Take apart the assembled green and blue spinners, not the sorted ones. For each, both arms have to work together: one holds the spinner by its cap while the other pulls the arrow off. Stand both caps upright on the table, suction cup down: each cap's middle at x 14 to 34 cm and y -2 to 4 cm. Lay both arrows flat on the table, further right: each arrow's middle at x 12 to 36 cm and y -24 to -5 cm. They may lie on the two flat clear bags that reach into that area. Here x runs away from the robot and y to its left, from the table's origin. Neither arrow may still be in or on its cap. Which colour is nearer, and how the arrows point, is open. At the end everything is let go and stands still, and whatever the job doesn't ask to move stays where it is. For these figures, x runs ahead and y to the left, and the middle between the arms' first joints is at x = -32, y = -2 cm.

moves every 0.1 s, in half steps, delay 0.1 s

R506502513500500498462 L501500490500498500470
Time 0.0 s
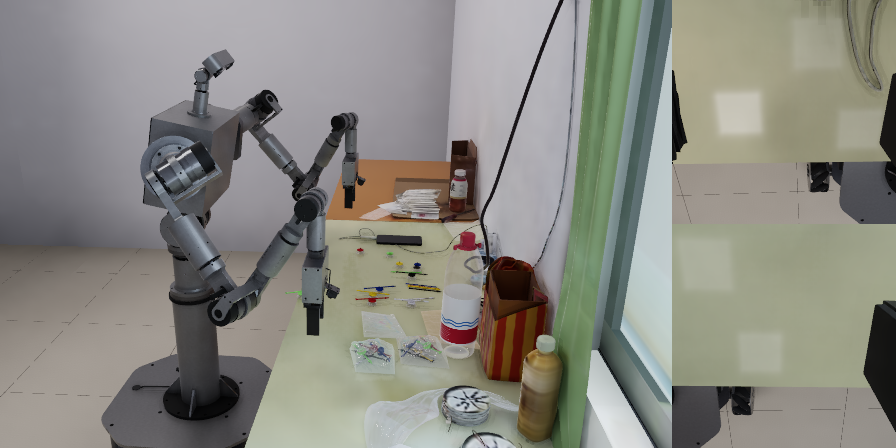C520 R487685585498600498490498401072e447666582 L513684806499600500486500401072e477666819

R509502529500498498462 L504500481500496500470
R521504558502496496488 L507504459498490500493
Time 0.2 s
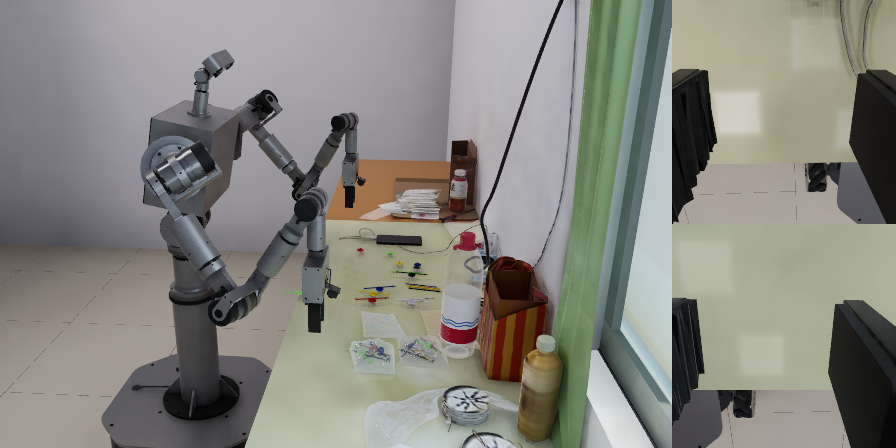C520 R488685586499600498489498401042e447666583 L513684805498600499487499401047e477666818

R532506583501494492500 L509504441498486502500
R538508602500490486500 L511504420498480504500
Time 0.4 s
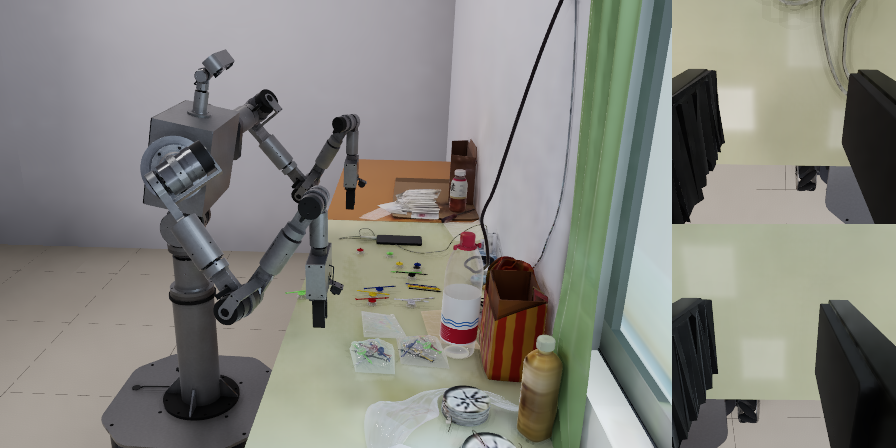C520 R491686593502600498490498400036e449667588 L514685800497600499492499400044e478666813

R543508612502490482500e505510562 L513506406498472504500e513492438
R543508614502490482500e501508558 L513508402497468506500e511490438
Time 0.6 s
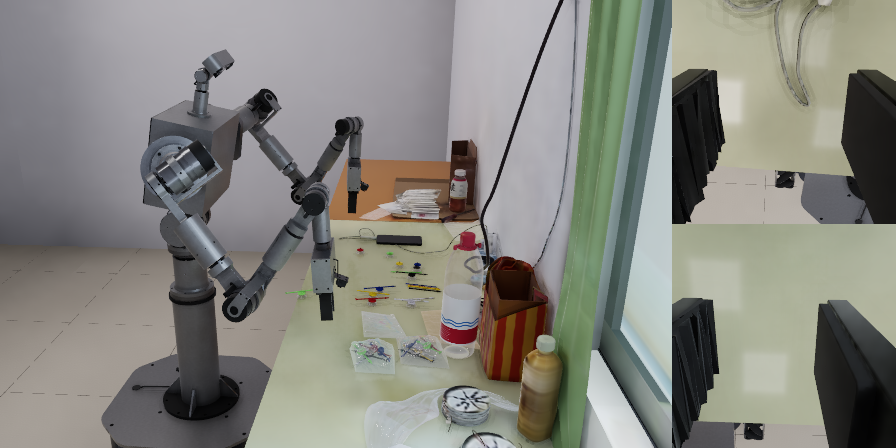C520 R496687605508600498493499400035e449668595 L515685790495600498502498400044e479666806

R541508612502488482500 L513508404497466506500
R541508614502486480500 L513506402497464506500
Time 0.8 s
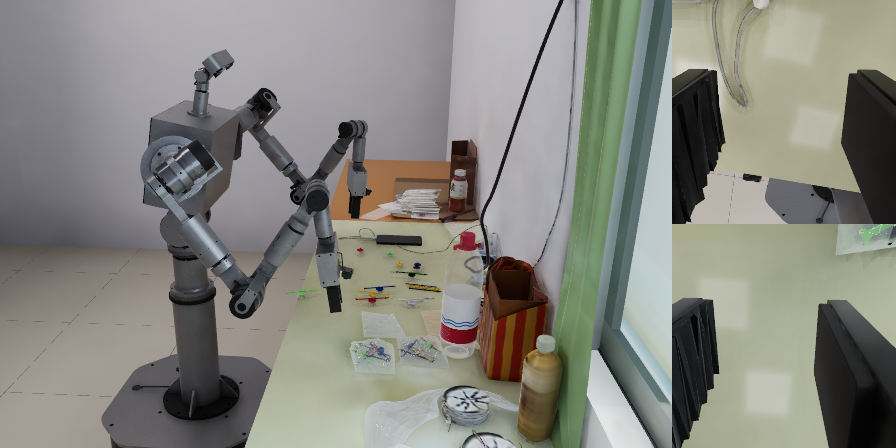C520 R501688617516599500497500400035e449669602 L517686780492600496515498401043e480665799

R541508614501486478500 L513506400495462507500
R539508614502488480500 L515506400495460507500
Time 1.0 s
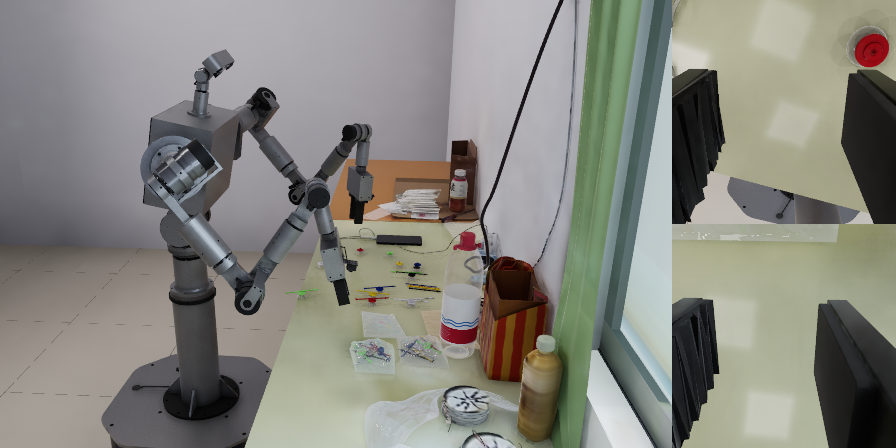C520 R506688629525597501501501400035e448670608 L518687768490599494529497404043e481663791

R539508614502488480500 L513506402495460509500e507480453
R539508614500488480500 L513506402495460509500e510478463
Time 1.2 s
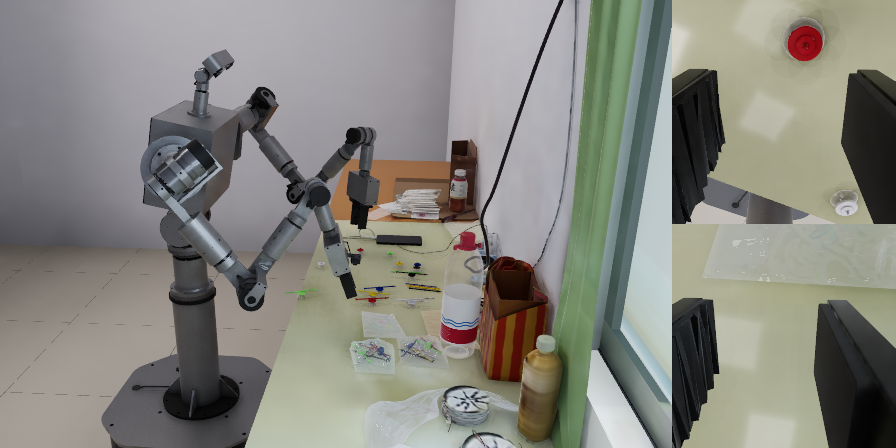C520 R511689641533594503505501400035e446671615 L519688757488599490545497411043e481661784

R537510615500488482500 L515506404497462508500
R539508614502488484500 L513506402497464506500
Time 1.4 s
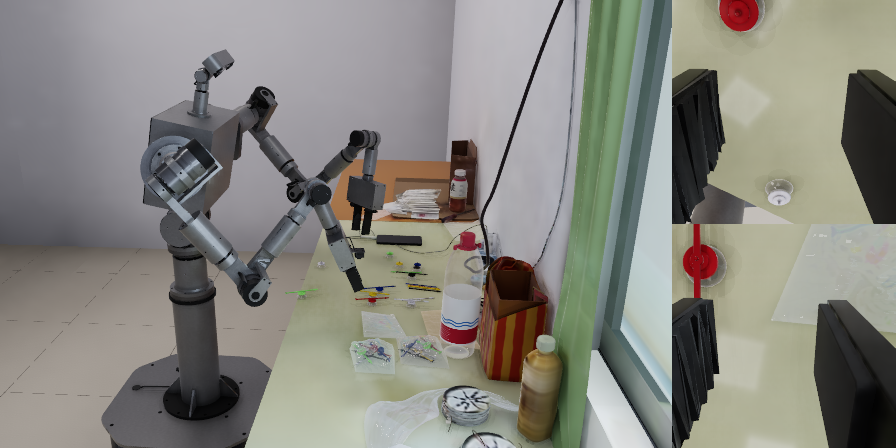C520 R516691653540592504509501400035e445671620 L521689746487598487559497419043e481659780

R539508612500490486500e516486534 L513506404497464506500
R533512599499494488500e521484528 L513506404497468506500e513472470
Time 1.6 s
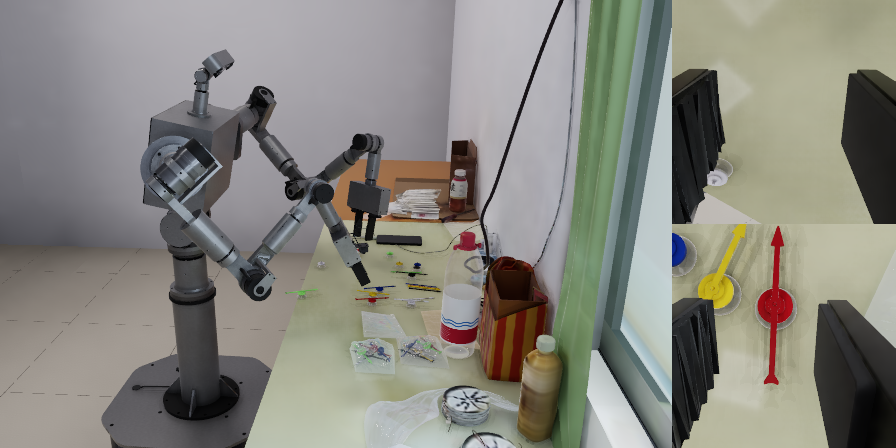C520 R521692665545589507513501401035e445670625 L522690735486598484570498428043e481656774

R532516585499494492500 L515506404496470504500e518470478
R516522553 L515506422498478504500
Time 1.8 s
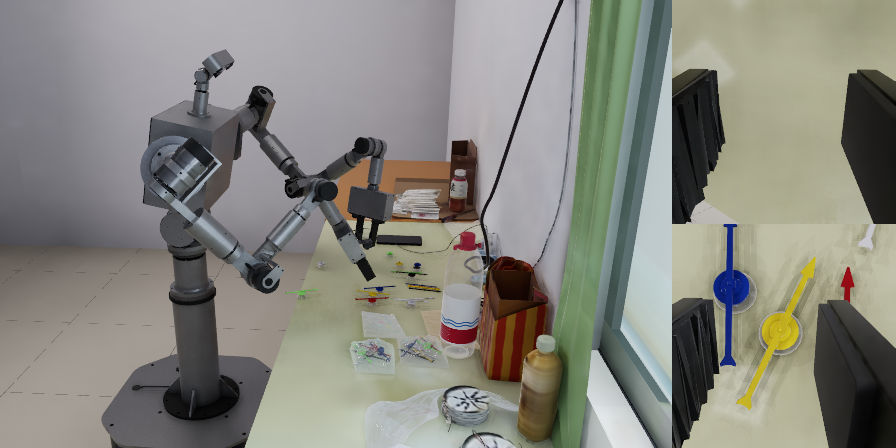C520 R525693675549587508515500401035e447668627 L524691724486597481578499438043e482653770

R505526524 L511504434498484504500
R501524510 L509500455498490500500
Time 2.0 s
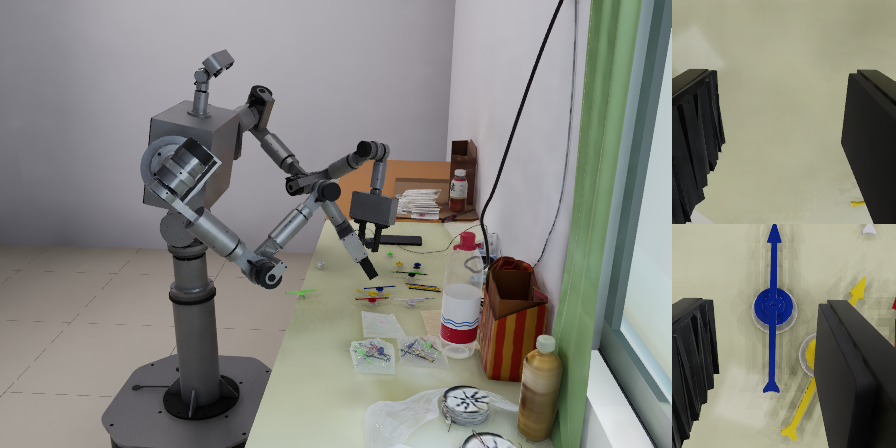C520 R526696680550586509516501401035e447668630 L525692716485597479583500444043e483650767

R498518502e506502485 L505500473500496500500e515488506
R498508502e511500487 L505500489e516494514
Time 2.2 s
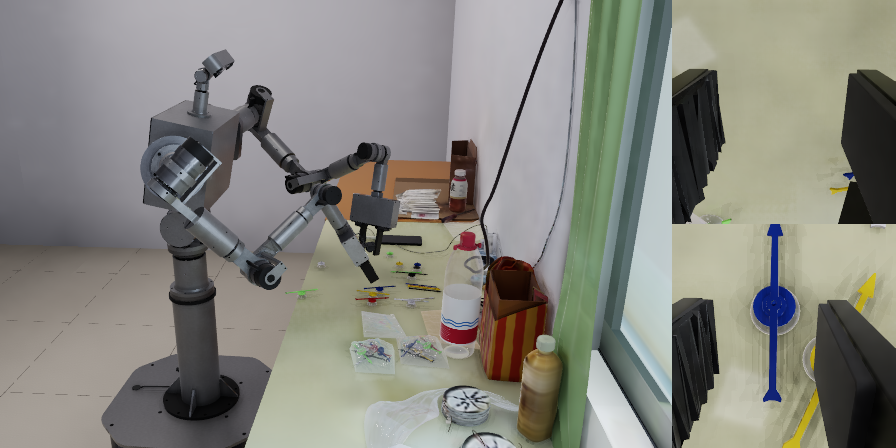C520 R526698681549587509516501401035e447668629 L525692711485596478584500446043e484648766

L506500503
L504500502
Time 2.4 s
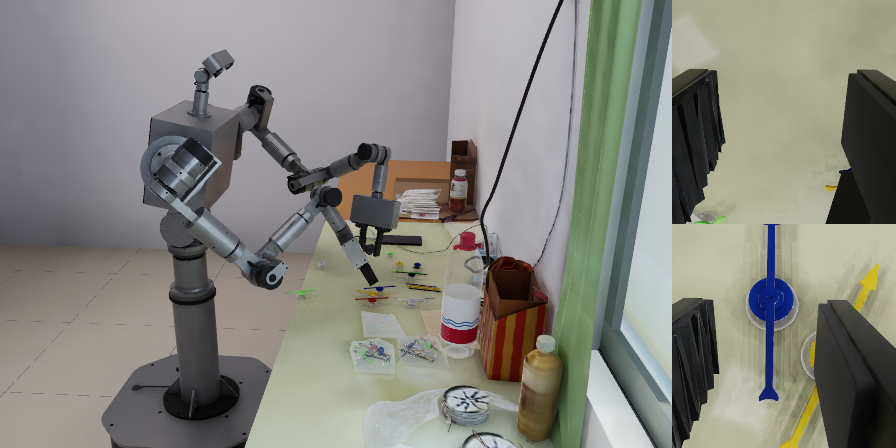C520 R526700680549587508516500401035e448668628 L525692710485596478585501447043e486647767

hold
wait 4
R498510500500500500481
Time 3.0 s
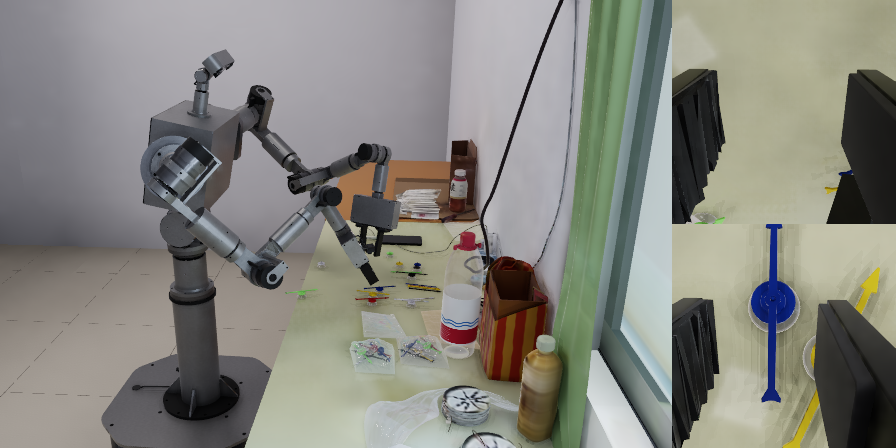C520 R527699681549587508516500401035e448668628 L526692710485596478585501447043e486647767

R498520502500500500481
R498524500500500500495
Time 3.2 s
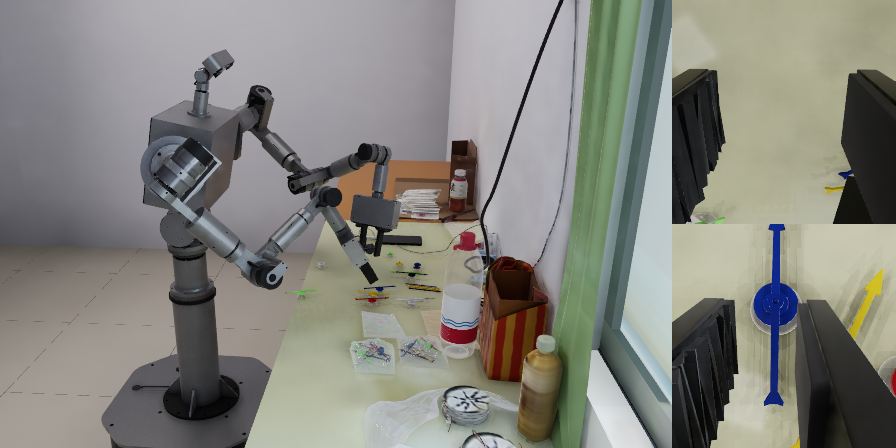C520 R527700681550586508516500401020e447668628 L526692710485596478585501447043e486647767

R498524500
R498522500
